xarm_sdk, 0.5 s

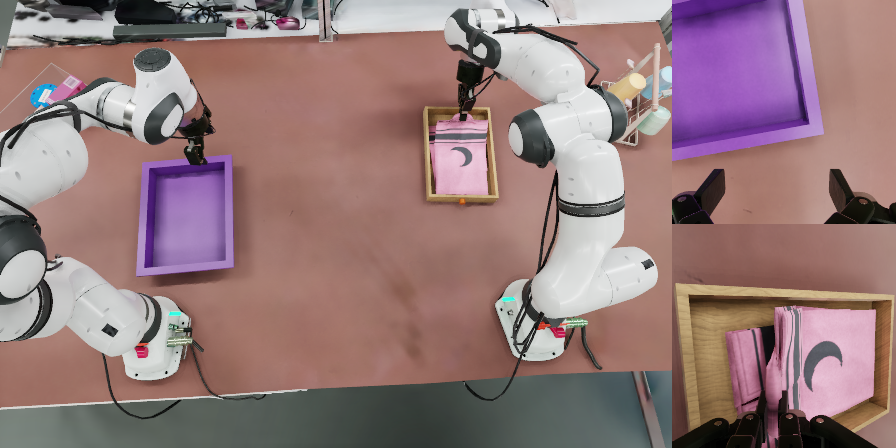R 585 -404 77, -55 3 -83, -83 7 55, 12. L 428 343 232, 0 0 -100, 99 -14 0, 85. Camera -152 11 1258, 32 0 -95, -5 -100 -1
right.set_servo_cartesian([585.2, -403.7, 76.5, 146.5, -0.8, -94.1])
right.set_gripper_position(120)
left.set_servo_cartesian([427.9, 342.9, 232.3, -180.0, 0.1, 82.0])
left.set_gripper_position(850)

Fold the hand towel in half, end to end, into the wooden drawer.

right.set_servo_cartesian([589.0, -398.5, 79.0, 146.3, -0.1, -93.9])
right.set_gripper_position(300)
left.set_servo_cartesian([427.8, 342.9, 232.2, -180.0, 0.1, 82.0])
left.set_gripper_position(849)
